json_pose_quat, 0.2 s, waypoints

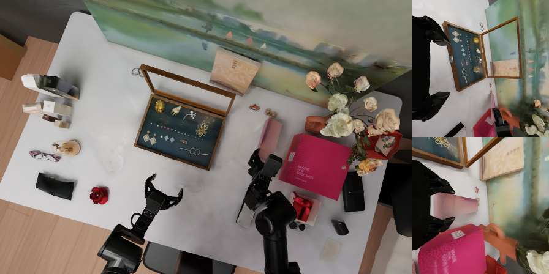R 474 -79 147, 70 -6 -72, -8 -100 0, 60. L 251 232 165, 79 -10 -60, -15 -99 -3, 107. Camera 393 138 1171, 6 3 -100, 36 -93 0
{"right": {"position": [0.474, -0.079, 0.147], "rotation": [0.016, 0.926, -0.035, 0.377], "gripper": 0.060}, "left": {"position": [0.251, 0.232, 0.165], "rotation": [0.021, 0.891, -0.073, 0.448], "gripper": 0.107}}

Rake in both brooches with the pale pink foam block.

{"right": {"position": [0.503, -0.073, 0.157], "rotation": [0.014, 0.930, -0.041, 0.366], "gripper": 0.020}}
